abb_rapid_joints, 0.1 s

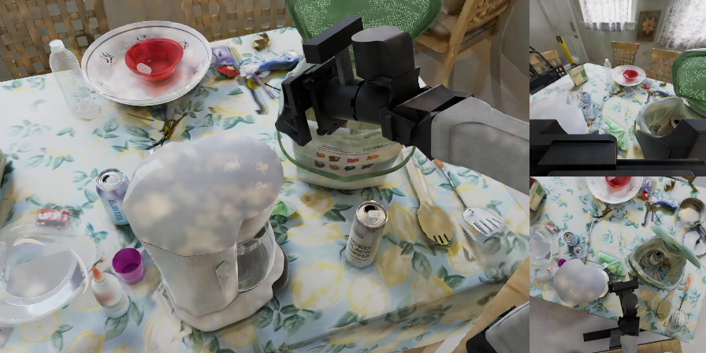R joints -10 84 64 -5 -13 -3, 440 -45 321, 91 6 -42, 4 -100 -4, 74. Camera 79 373 866, 45 -43 -79, -69 -72 0
MoveAbsJ [-10.4,83.8,64.0,-5.4,-12.8,-3.3], vmax, fine, tool0;
g_MoveTo 73.7;

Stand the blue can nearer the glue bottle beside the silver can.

MoveAbsJ [-10.1,92.8,74.8,-7.0,-19.2,-6.5], vmax, fine, tool0;
g_MoveTo 74.0;
